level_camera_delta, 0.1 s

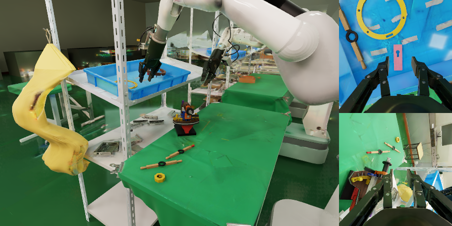R 190 229 1085, -43 57 -70, -51 -79 -33, 29. L -128 213 1053, -35 86 38, 77 2 64, 47. Camera 551, 0 35 94, 100 0 0

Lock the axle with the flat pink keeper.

R499499501500500500499 L498501497499499500501
